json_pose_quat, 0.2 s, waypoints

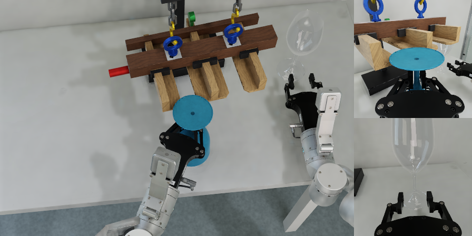R 660 -262 70, 100 -1 -8, -1 -100 1, 39. L 517 0 190, 90 -42 14, -43 -90 0, 11. Camera 93 53 1040, 45 -2 -89, -5 -100 0
{"right": {"position": [0.660, -0.262, 0.070], "rotation": [0.004, 0.733, -0.001, 0.680], "gripper": 0.039}, "left": {"position": [0.517, 0.000, 0.190], "rotation": [0.167, 0.639, -0.142, 0.737], "gripper": 0.011}}

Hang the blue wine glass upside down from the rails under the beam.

{"right": {"gripper": 0.040}, "left": {"position": [0.548, 0.006, 0.191], "rotation": [0.167, 0.638, -0.142, 0.738], "gripper": 0.000}}
